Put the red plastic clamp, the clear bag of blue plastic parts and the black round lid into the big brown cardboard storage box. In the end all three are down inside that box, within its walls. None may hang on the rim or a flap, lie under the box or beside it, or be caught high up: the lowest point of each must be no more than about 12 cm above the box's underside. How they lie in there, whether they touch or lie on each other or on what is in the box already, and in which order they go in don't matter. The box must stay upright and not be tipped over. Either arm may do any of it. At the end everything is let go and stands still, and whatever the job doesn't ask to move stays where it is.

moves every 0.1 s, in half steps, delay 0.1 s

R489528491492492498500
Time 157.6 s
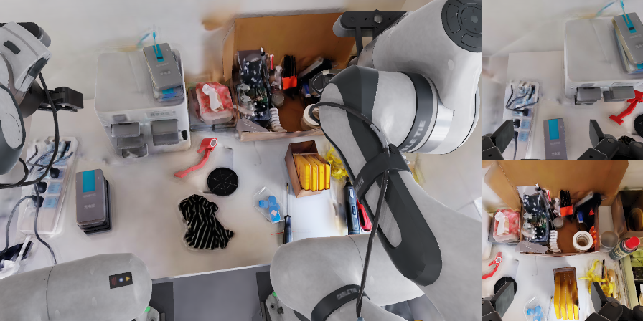C561 R561638367493588547600503508089e562589216 L422640353497589545600499509089e457587208

R477554483486486495500
R467578476478478495500
R473564478482482495500
R471566476480480493500
R472570474480478493500
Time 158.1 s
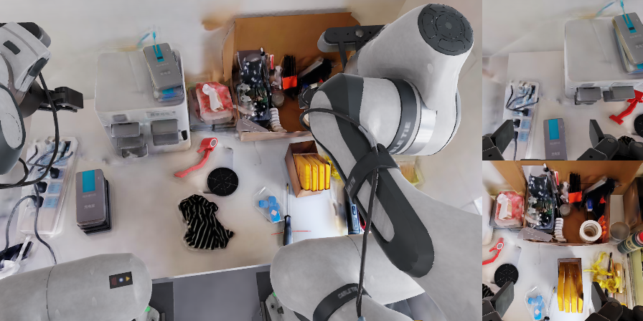C561 R557648364492592539599503515089e563587218 L422640353497589545600499509089e457587208

R468580470476474493500
R475562476482478493500
R475564476480478493500
R475568476480476493500
R472580472477474491500
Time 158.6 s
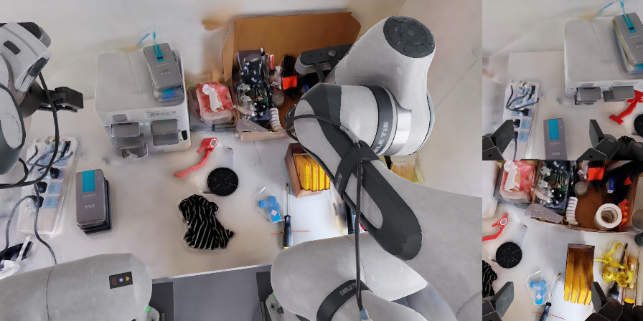C561 R551661360490596527596502527089e566582223 L422640353497589545600499509089e457587208

R479564479482480493500
R477566481483480491500
R475568482483478489500
R471578478483474487500
R477562485487478489500
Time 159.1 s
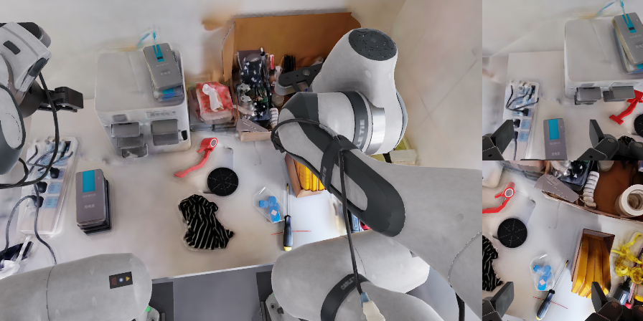C561 R546674355492599513592502539089e568576231 L422640353497589545600499509089e457587208

R477566485487478487500
R475570484485478487500
R469580480483474485500
R477564487487480487500
R477568487485476487500
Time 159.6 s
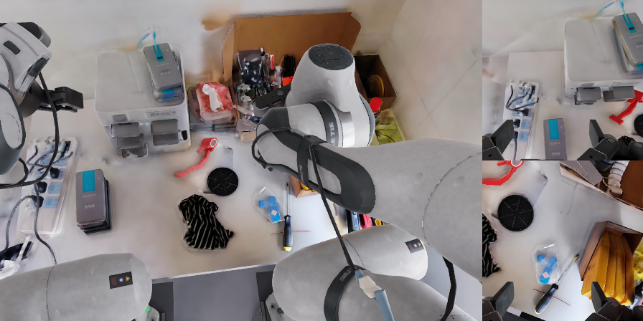C561 R541687350498600502587501550089e568568244 L422640353497589545600499509089e457587208

R477572485481474485500
R477568487481474485500
R479568491485478487500
R482560497489482489500
R486552501491486491500
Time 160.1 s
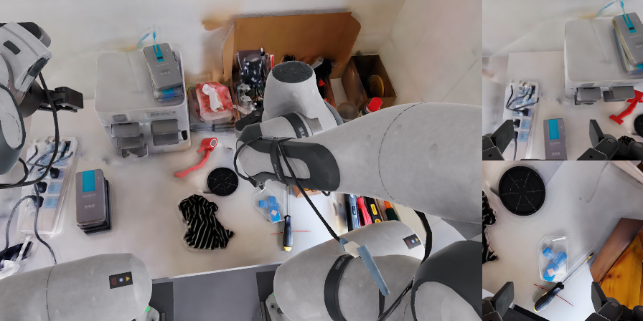C561 R536700345506599492579501561089e563562260 L422640353497589545600499509089e457587208

R488544503492488494500
R490532505496490496500
R494526508498494496500
R496520508
R498516508
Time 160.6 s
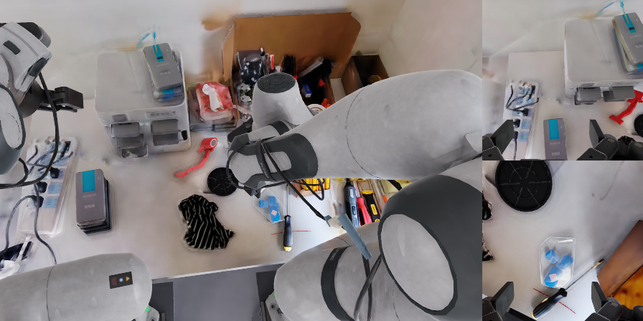C561 R535708344509599488577501564089e559560271 L422640353497589545600499509089e457587208

R498516508
R498516506
R498516506
R498510506
R500506506
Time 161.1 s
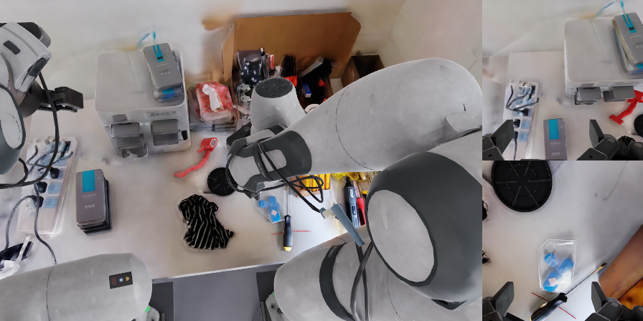C561 R535712344509599487576501565089e557560276 L422640353497589545600499509089e457587208

R500500506
R500498506
R498496506
R498496506
R498496506
R500496504
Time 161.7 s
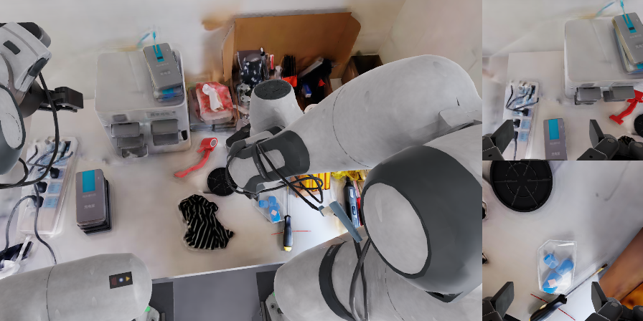C561 R535712344510599488576501565089e556560277 L422640353497589545600499509089e457587208

R500498504
hold
hold
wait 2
R504530496500504500500
R508556495500508500500
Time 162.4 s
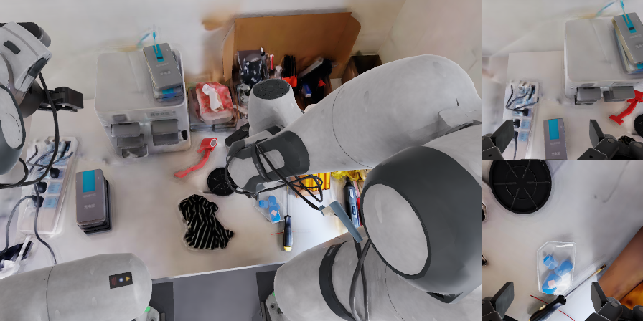C561 R534712345510599488576500565089e556560278 L422640353497589545600499509089e457587208

R511576489498510500500
R515574485496510500500
R515570485496508500500
R515560489
R515550491
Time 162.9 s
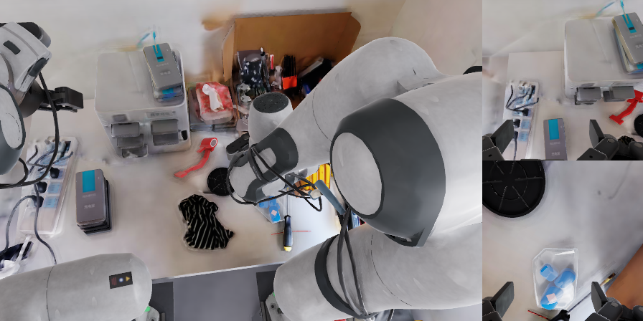C561 R535722344509599488579500562089e552561289 L422640353497589545600499509089e457587208

R512542493
R512534493
R512530495
R512526497
R512526497
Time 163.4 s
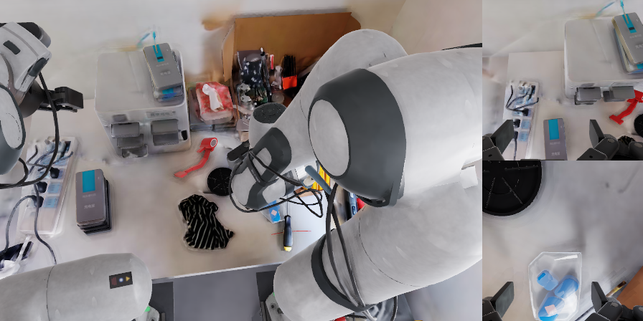C561 R535729342509599488579500561089e548562298 L422640353497589545600499509089e457587208

R512526499
R512522499
R512516501
R512510503
R512506503
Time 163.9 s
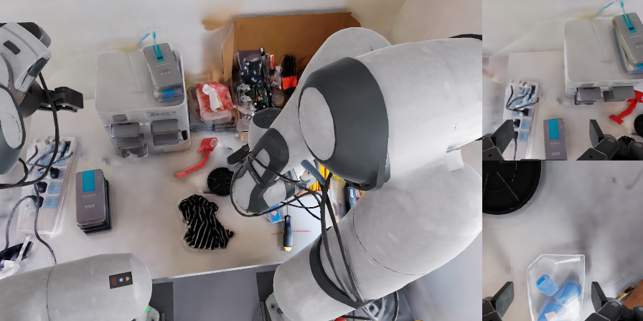C561 R535732342509599488579500561089e547564302 L422640353497589545600499509089e457587208

R512504503
R510504503
R508502500
R504502500
hold
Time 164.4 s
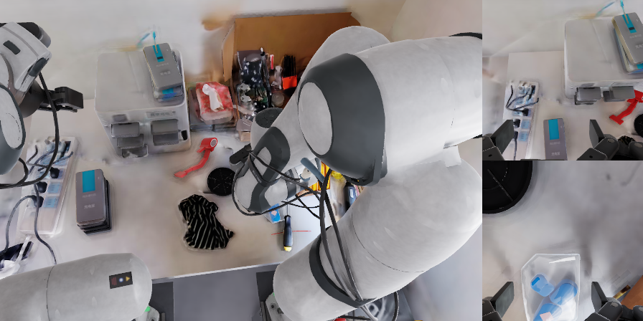C561 R537732342509599487580500560089e547564303 L422640353497589545600499509089e457587208

hold
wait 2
R500498500500498500460
R500498500500498500460
R500498500500498500460
R500498500500498500460
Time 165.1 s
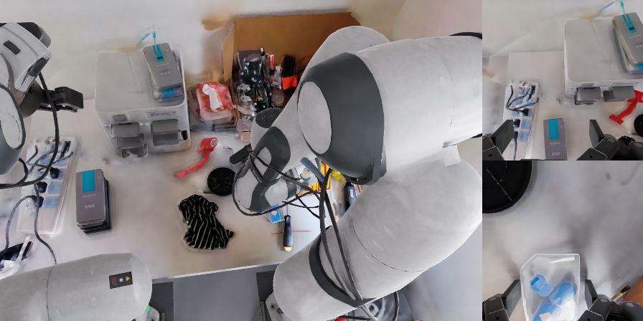C561 R537732342509599488580500560071e547564303 L422640353497589545600499509089e457587208

R500498500500500500460
R500498500500500500460
R500500498500500500460
R500500498500500500460
R500500498500500500460
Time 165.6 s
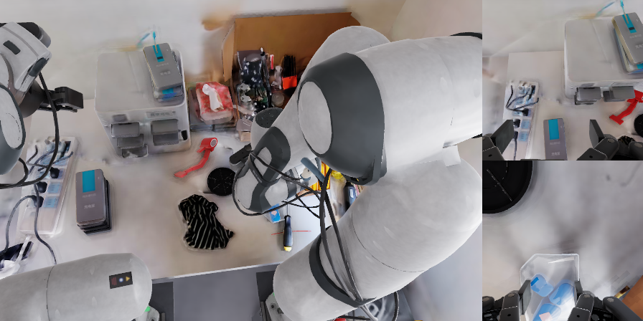C561 R537732342509599488579500561051e547564302 L422640353497589545600499509089e457587208

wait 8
R498474502
R496448504
R491404511
R487366519
R484344539
R485336551
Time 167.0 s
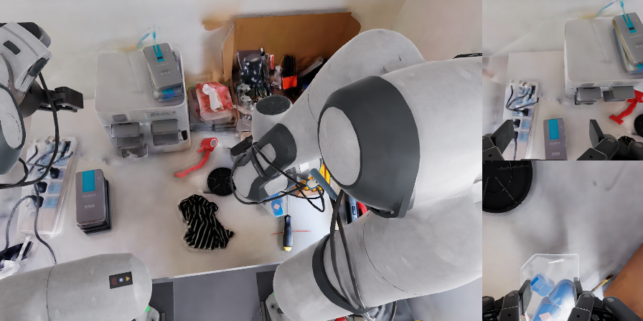C561 R537722345511599486579500561051e551561292 L422640353497589545600499509089e457587208

R496356572506506504490
R505380586508514506490
R516420593507520508490
R524452594505524510490
R528472592505526510490
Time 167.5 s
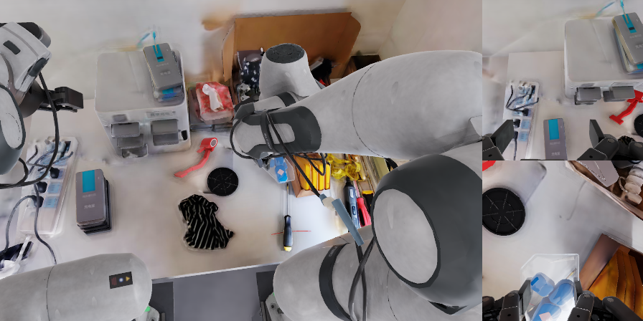C561 R538699360507599493583498556051e558560274 L422640353497589545600499509089e457587208

R518488565502520506490
R516498569502518506490
R515504579504518506490
R518504595506520506490
R515506577504514504490
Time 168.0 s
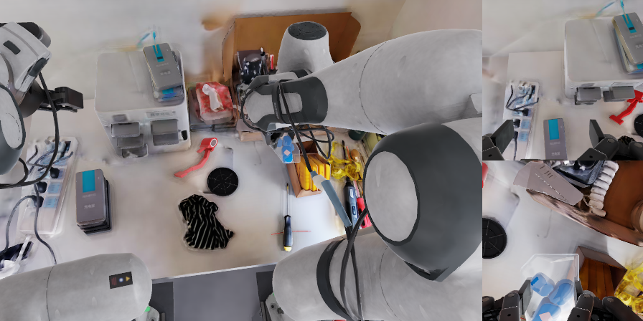C561 R544696372503600497589499545051e558560279 L422640353497589545600499509089e457587208

R517506581504514504490
R517508587504516506490
R520506599506518506490
R515506581504514504490
R517508583504514504490
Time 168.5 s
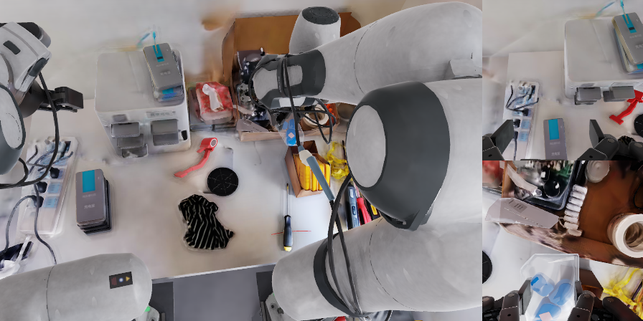C561 R549696386500600501593499536051e556560289 L422640353497589545600499509089e457587208

R516508589506516504490
R520508599508518504490
R515508581506514504490
R515514583508518504490
R515516589510522505490
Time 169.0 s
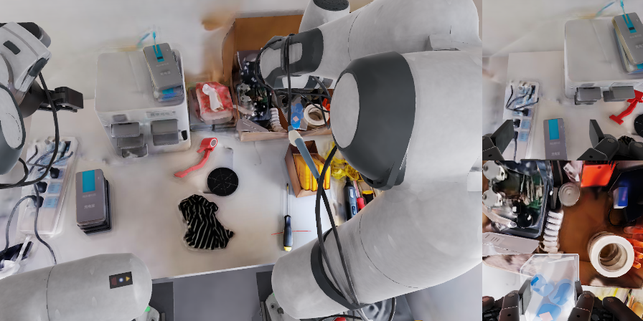C561 R554696400499600505596499528051e554562298 L422640353497589545600499509089e457587208

R518518597512524507490
R520530601510524505490
R520542601508524504490
R516548593506520504490
R509562579504516504490
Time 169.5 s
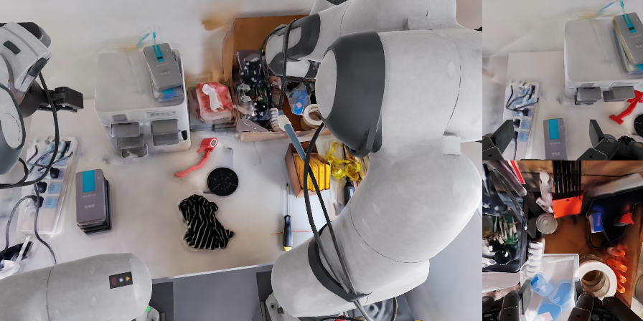C561 R559698414498599513599500516051e553566309 L422640353497589545600499509089e457587208

R504566564502510504490
R497566552500506504490
R493560544
R490550539
R486538533
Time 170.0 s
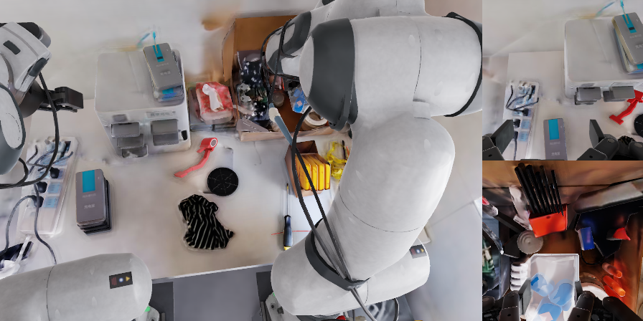C561 R563708422499599513599499511051e551571320 L422640353497589545600499509089e457587208

R484532525
R483530521
R483530517
R483530515
R483530515
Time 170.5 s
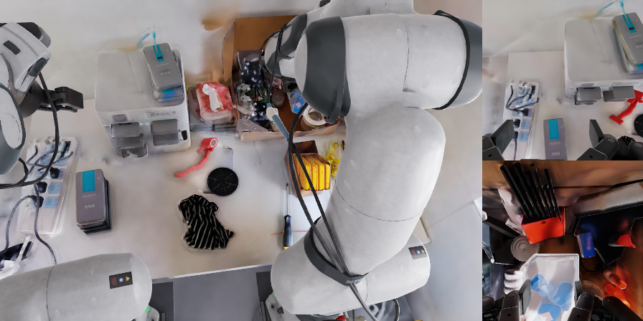C561 R563712424499599513599499511051e551574324 L422640353497589545600499509089e457587208

R483528515
R483524515
R481518513
R481514513
R481512513
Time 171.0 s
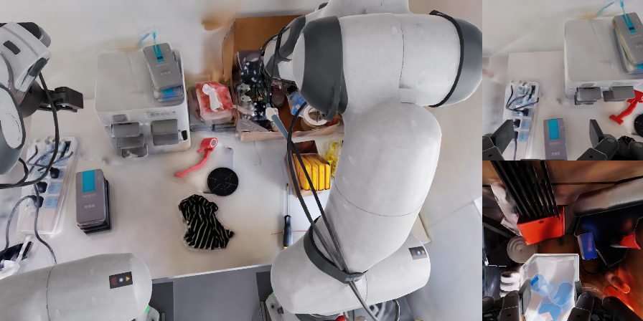C561 R563715424500599513599499511051e551575326 L422640353497589545600499509089e457587208

R481510513
R481510513
R485510511
R492508507
R498506504
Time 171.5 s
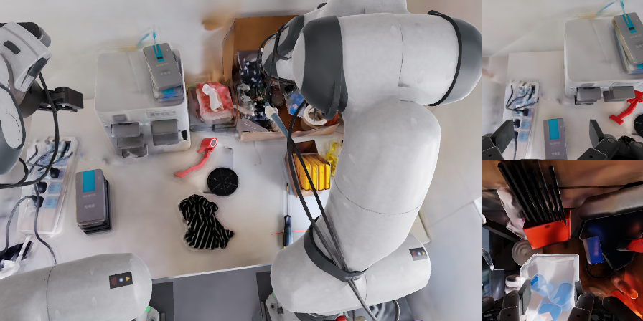C561 R561716426498599514599501510051e551576327 L422640353497589545600499509089e457587208

hold
hold
hold
R498496498
R498496498
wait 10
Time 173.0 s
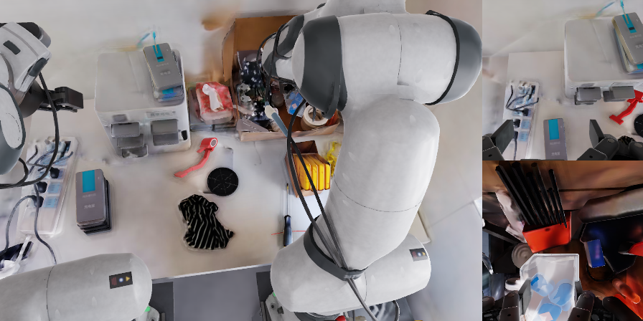C561 R561716426497599514599501510051e551577328 L422640353497589545600499509089e457587208

R500500496
R500502496
R500502496
R500508496
R500514496
R500516496
R500522498
R500526500
R502528502
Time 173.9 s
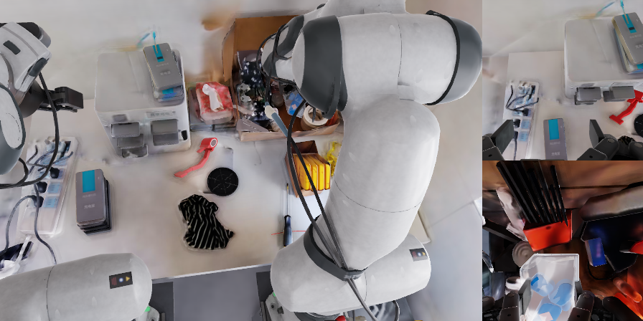C561 R561717426497599513599501510051e551577328 L422640353497589545600499509089e457587208

R502530504
R504532506
R503530508
R505530508
R505530508
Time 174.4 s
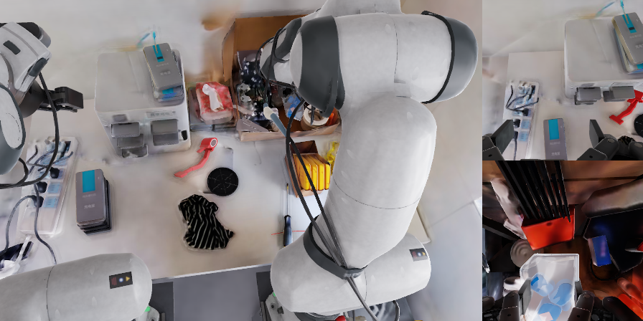C561 R560720425497599513599501510051e551578329 L422640353497589545600499509089e457587208

R505528510
R505530510
R505532510
R505530512
R507530512
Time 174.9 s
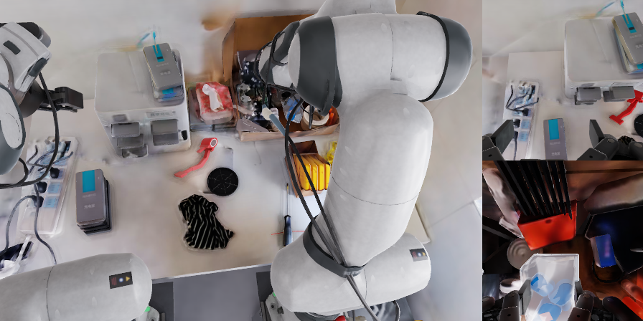C561 R560723425497599513599501510051e550579331 L422640353497589545600499509089e457587208

R507532514
R507530514
R507530514
R505532516
R505530516
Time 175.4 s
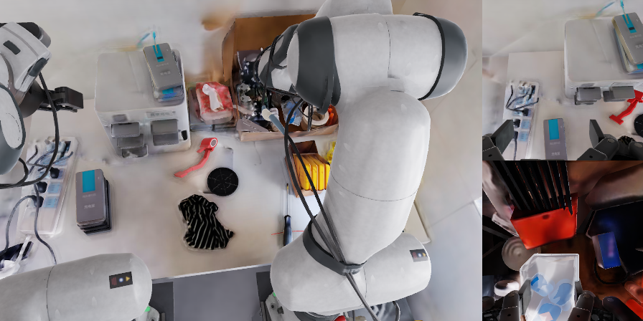C561 R560726424497599513599501510051e551581332 L422640353497589545600499509089e457587208

R505530518
R507532518
R507530520
R507532520
R507538520
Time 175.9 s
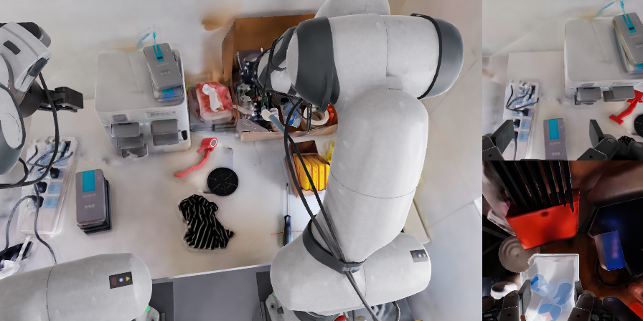C561 R560728424497599513599501510051e551582334 L422640353497589545600499509089e457587208

R507542518
R500500500500500500490
R500500500
hold
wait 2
R500500498500500500514
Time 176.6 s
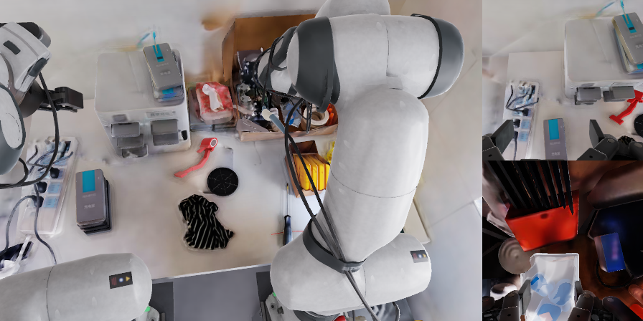C561 R560728425497599513599502510051e551582334 L422640353497589545600499509089e457587208

R500500498500500500511
R500498498500500500511
hold
R500474496
R500450494
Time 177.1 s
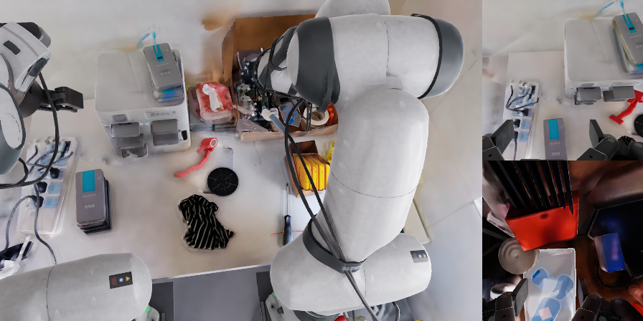C561 R560728425497599513599502510062e551581333 L422640353497589545600499509089e457587208

R491408479
R486374463
R468366434498498498500
R450372409496494498500
R440408396494486498500
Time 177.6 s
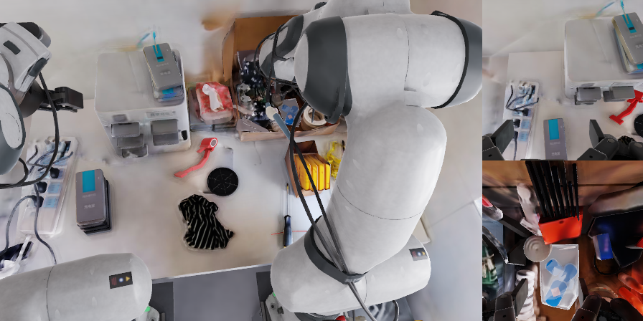C561 R557711422496599513599502513062e551573323 L422640353497589545600499509089e457587208

R438442394492480498500
R444468400492476496500
R464486428494484496500
R462494434496484498500
R458496433496486498500
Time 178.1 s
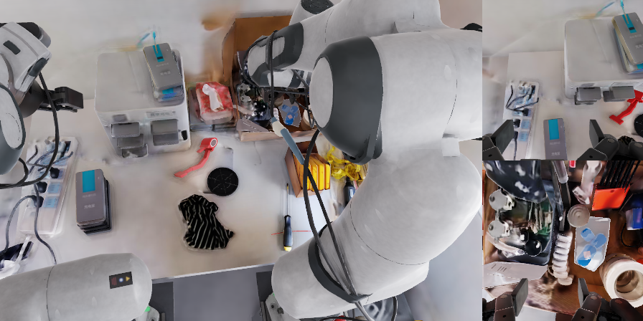C561 R545701406496600509597502526062e551565306 L422640353497589545600499509089e457587208

R448496427494482498500
R458494439496486498500
R456492437498486498500
R454490433498486496500
R446492427496484496500
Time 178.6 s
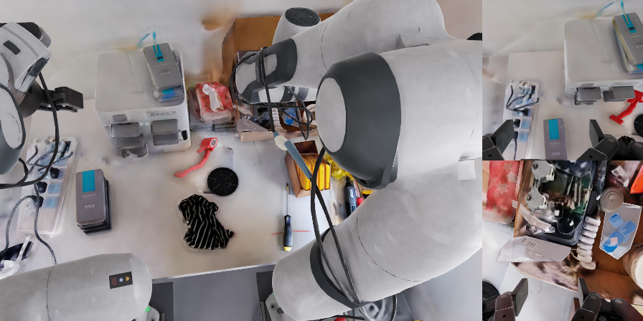C561 R536702394496600505593502536062e551563299 L422640353497589545600499509089e457587208

R456490439498488496500
R454494439498486496500
R454496437498482496500
R448500429496480496500
R457498443496484496500
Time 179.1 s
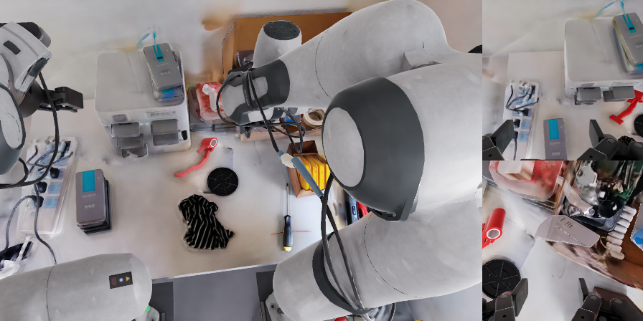C561 R527702382497600502588501547062e551561293 L422640353497589545600499509089e457587208

R457508445498486496500
R457520445498486496500
R454530441498484496500
R459546451500490498500
R466554468
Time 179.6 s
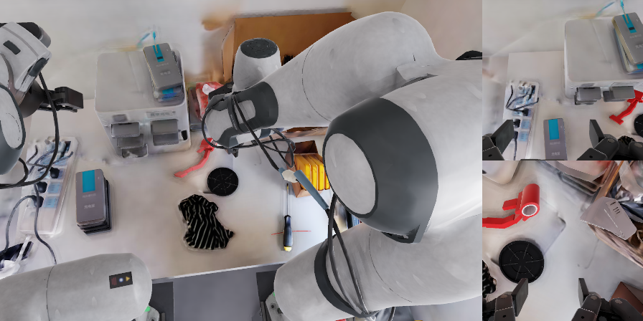C561 R518706370499600498582502557062e550561290 L422640353497589545600499509089e457587208

R475558482
R480558493
R482552497
R484538503
R486532507
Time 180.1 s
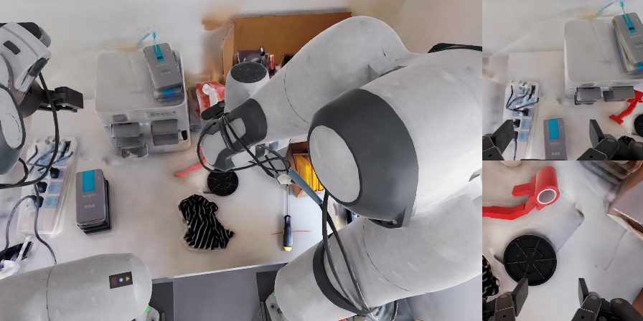C561 R515715364500600498580501559062e547562294 L422640353497589545600499509089e457587208

R485526509
R487526511
R487526511
R487526511
R487526509
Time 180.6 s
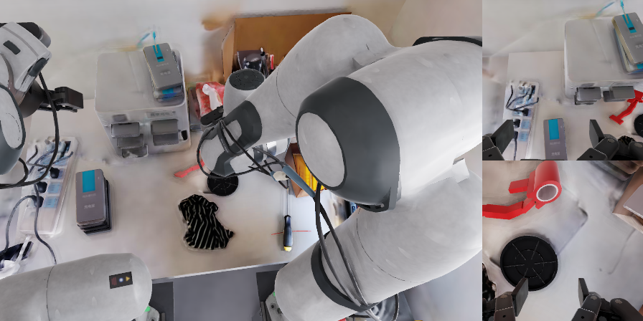C561 R515719364500600498581501559062e545563298 L422640353497589545600499509089e457587208

R487522511
R487516511
R487510511
R487506513
R487504513
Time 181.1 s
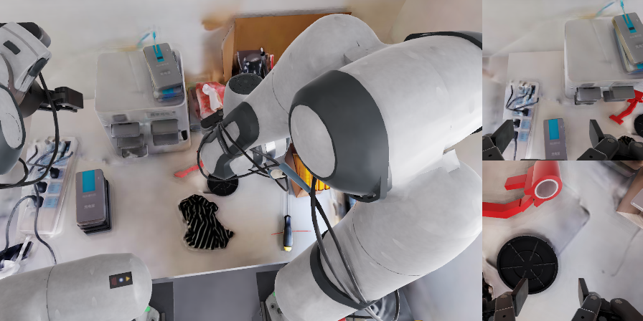C561 R514721363500600498581501559062e544564301 L422640353497589545600499509089e457587208

R489504511
R493504510
R496504508
R498502506
hold
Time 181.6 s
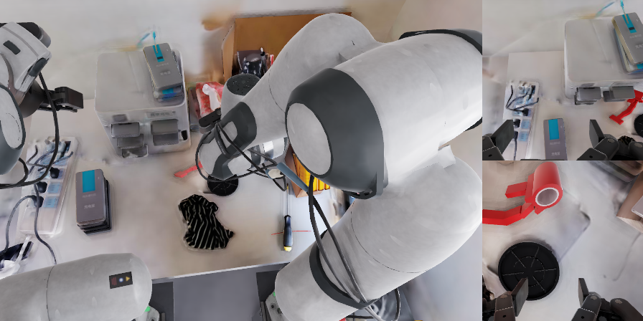C561 R513722365499600500582501558062e543564302 L422640353497589545600499509089e457587208

hold
hold
hold
hold
R502504500500500500473
R502510502500500500473
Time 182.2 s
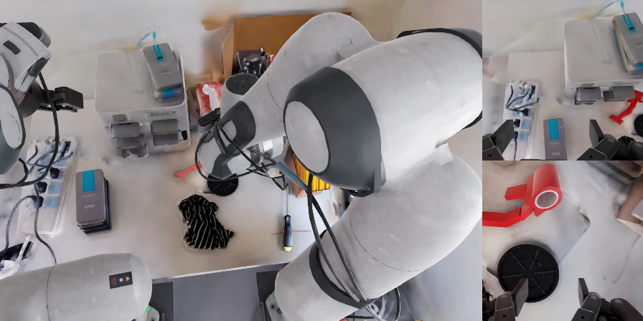C561 R513722365499600500581501558060e543564302 L422640353497589545600499509089e457587208

R500512502500500500476
R500518504500500500486
R500520506
R500518506
R500520506
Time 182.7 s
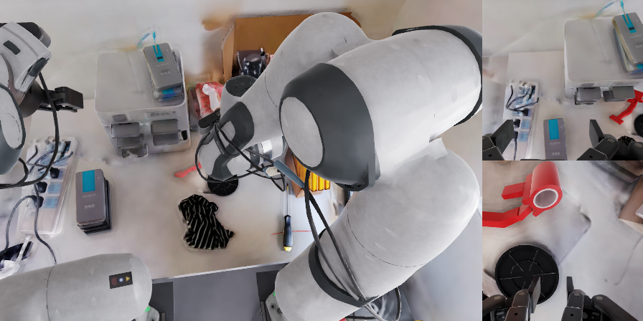C561 R513724365499600500581501558034e542565304 L422640353497589545600499509089e457587208

R500520506
R500518506
R500518506
R500520506
R500518506
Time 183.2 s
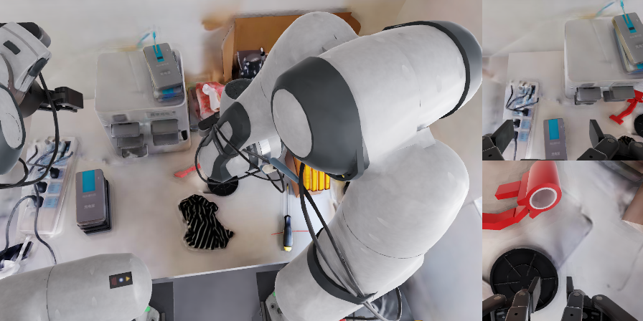C561 R512727366499600500581501558034e540567307 L422640353497589545600499509089e457587208

R500518504
R500520504
R502518504
R502518502
R502520502
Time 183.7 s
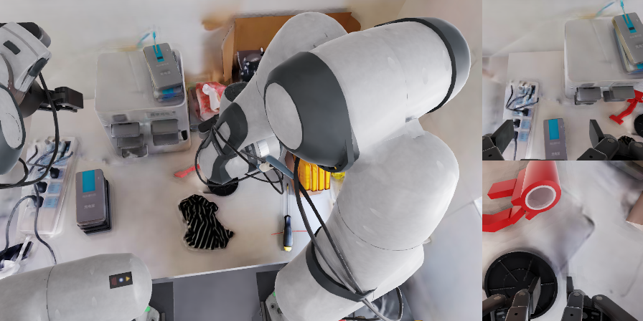C561 R512730366499600500581501558034e539568310 L422640353497589545600499509089e457587208

R502518502
R502518504
R500500500
hold
hold
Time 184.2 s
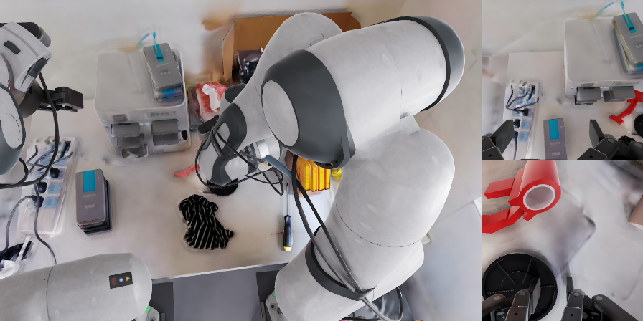C561 R512731366499600500581501558034e538569312 L422640353497589545600499509089e457587208

hold
R500500500500500500466
R500500500500500500466
R502500498500500500470
R504502496500500500480
R504502496498500500490
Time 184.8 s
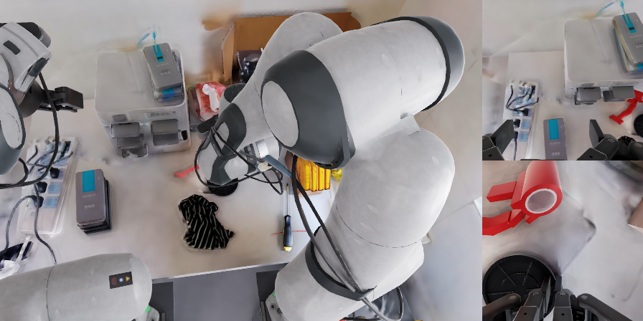C561 R512731367499600500581501558008e538569311 L422640353497589545600499509089e457587208

R504502496498500500495
R504502496498500500495
R504502496498500500495
R504502496
R504502496
R504502496
R504502496
R504502496
R504502496
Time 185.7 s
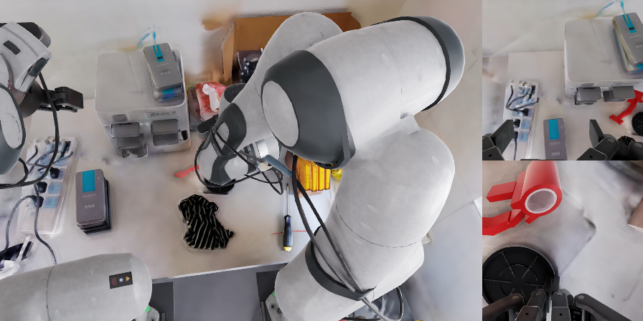C561 R512731367499600500581501558005e538569311 L422640353497589545600499509089e457587208

R504502496
R504502496
R504502496
R504502496
R504502496
R504502496
R504476496
R504448496
R504402498
R500358506
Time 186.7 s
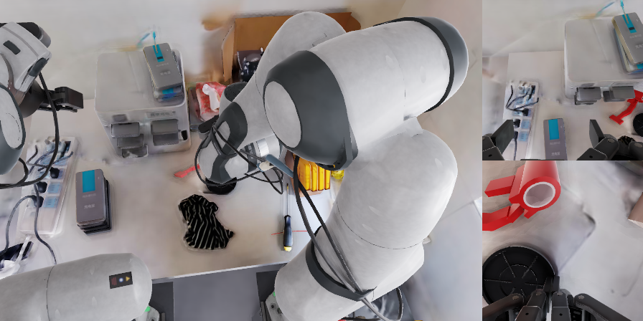C561 R513730365500600498582501558005e540568309 L422640353497589545600499509089e457587208

R505328518506498502495
R505358516508498502495
R513358519508498502495
R536376538508498502495
R558380560508496502495
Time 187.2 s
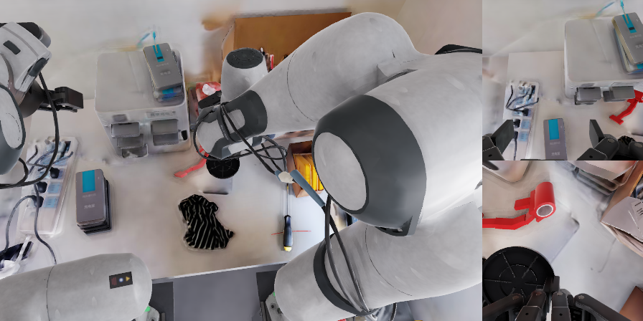C561 R514707368500600498582501557005e548561291 L422640353497589545600499509089e457587208

R569406576510496503495
R573432583510496503495
R569454580510494501495
R548472559506494498495
R546482561506494498495
